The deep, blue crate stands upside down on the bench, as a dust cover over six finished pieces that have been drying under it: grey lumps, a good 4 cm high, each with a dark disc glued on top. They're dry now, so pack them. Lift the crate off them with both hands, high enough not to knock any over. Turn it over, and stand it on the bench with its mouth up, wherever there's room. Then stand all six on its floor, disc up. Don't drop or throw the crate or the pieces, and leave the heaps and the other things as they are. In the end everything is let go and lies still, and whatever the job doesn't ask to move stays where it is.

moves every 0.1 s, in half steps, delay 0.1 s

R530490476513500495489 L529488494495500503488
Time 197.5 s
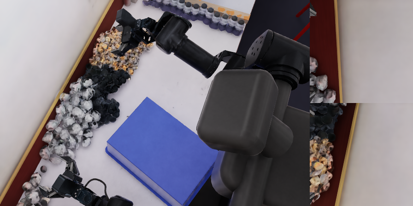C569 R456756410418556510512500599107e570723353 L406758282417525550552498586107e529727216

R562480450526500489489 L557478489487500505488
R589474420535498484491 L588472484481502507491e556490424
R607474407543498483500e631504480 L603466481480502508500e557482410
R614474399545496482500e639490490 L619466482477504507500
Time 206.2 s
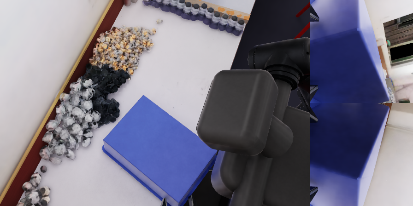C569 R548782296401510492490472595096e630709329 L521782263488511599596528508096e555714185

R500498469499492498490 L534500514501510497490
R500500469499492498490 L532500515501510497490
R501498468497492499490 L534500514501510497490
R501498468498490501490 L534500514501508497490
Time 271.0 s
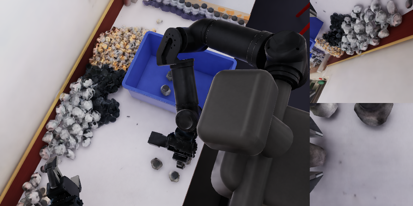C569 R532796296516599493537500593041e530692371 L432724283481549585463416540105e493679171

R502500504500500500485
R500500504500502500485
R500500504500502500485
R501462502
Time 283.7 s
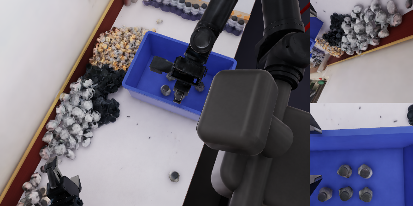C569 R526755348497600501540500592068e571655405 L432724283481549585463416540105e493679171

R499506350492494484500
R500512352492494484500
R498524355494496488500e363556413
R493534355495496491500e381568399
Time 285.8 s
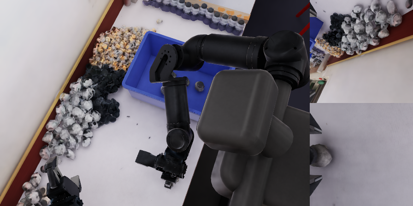C569 R520793279511599495537501593068e526697357 L432724283481549585463416540105e493679171

R504516500500502500460
R500504500501500502460
R503500501500500500469
R503500501500500500487
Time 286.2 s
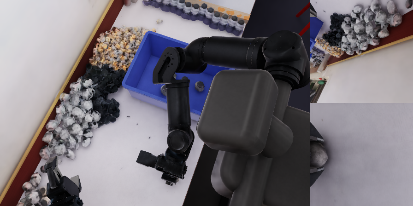C569 R520796279511599495538500593040e528700356 L432724283481549585463416540105e493679171

R503500501500500500487
R501502502500500500487
R501464502
R501426502
R497392520e503468555
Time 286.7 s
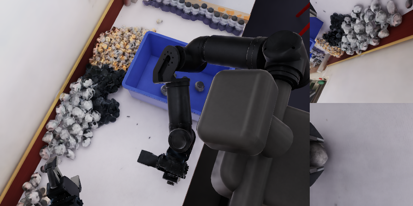C569 R522789279512599496537500593040e528698360 L432724283481549585463416540105e493679171

R497380542e506454573
R501390576
R505402597
R507412614
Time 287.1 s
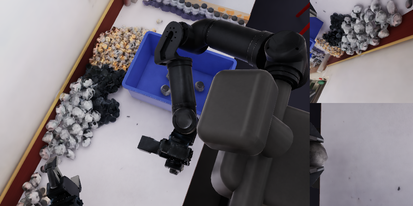C569 R523769289512599495537501593040e531689373 L432724283481549585463416540105e493679171

R508414613e545396601
R515428621e564390598
R519440629
R529462636
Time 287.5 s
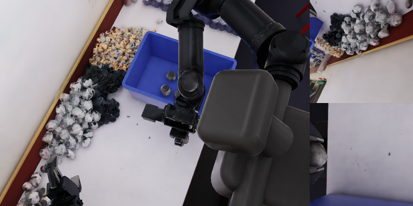C569 R528753315512599495536501593040e547670395 L432724283481549585463416540105e493679171

R535476635
R543488635
R543496633e654454529
R543520627e633472510
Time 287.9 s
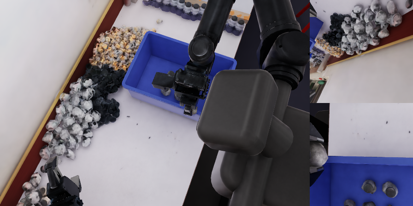C569 R538750341512599494535501594040e573660405 L432724283481549585463416540105e493679171

R537538625
R528582585
R515616546
R515632512
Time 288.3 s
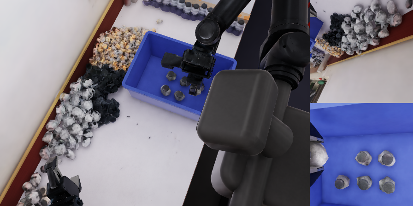C569 R542765359509599495538501593040e584659406 L432724283481549585463416540105e493679171

R513636500
R513608495
R515578494
R509538495
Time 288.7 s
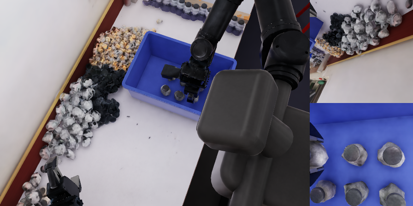C569 R543787360510599495538501592040e572666405 L432724283481549585463416540105e493679171

R505512497e483502498
Re488496499
hold
hold
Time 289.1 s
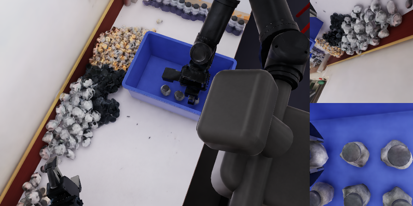C569 R544789360511599495538500593040e569668404 L432724283481549585463416540105e493679171

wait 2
R497518499
R498534501
R504534500
R504526500
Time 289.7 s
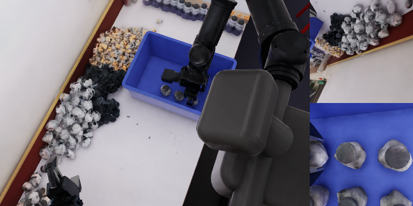C569 R543793359511599495538501593040e567669403 L432724283481549585463416540105e493679171

R503514501500500500516
R501504502500500500516
R501502502500500500512
hold
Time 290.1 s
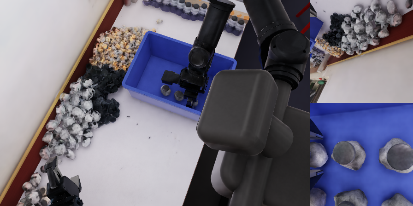C569 R543795359511599495538501593052e566670403 L432724283481549585463416540105e493679171

hold
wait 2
R500462500
R502422499
R496384502
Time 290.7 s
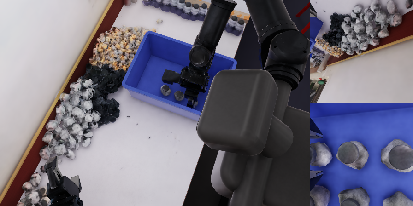C569 R544788359512599495537500593054e571667404 L432724283481549585463416540105e493679171

R493362504
R487352505500502504517
R482352505500502504517
R482374505501502506511
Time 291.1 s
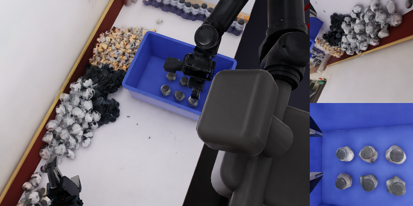C569 R546759359514599495537500593067e587658406 L432724283481549585463416540105e493679171

R484394504501502506500
R489440501
R488480504
R498498501
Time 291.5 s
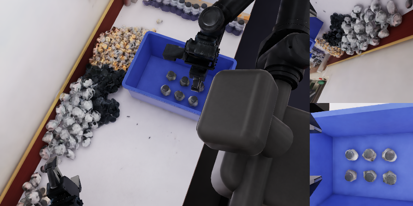C569 R544746359512599495538500593069e596656405 L432724283481549585463416540105e493679171

hold
hold
hold
hold
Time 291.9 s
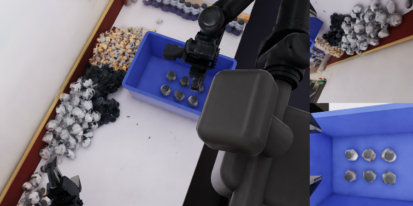C569 R543746359511599495538500593069e597656405 L432724283481549585463416540105e493679171

hold
hold
hold
hold
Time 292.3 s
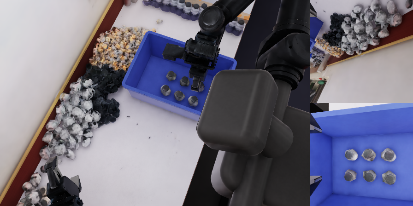C569 R543746359511599495538500593069e597656405 L432724283481549585463416540105e493679171

hold
hold
hold
hold
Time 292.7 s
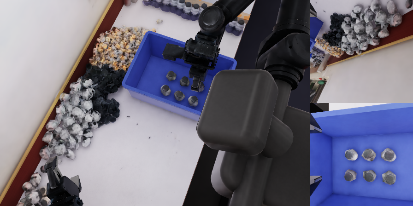C569 R543746359511599495538500593069e597656405 L432724283481549585463416540105e493679171

done
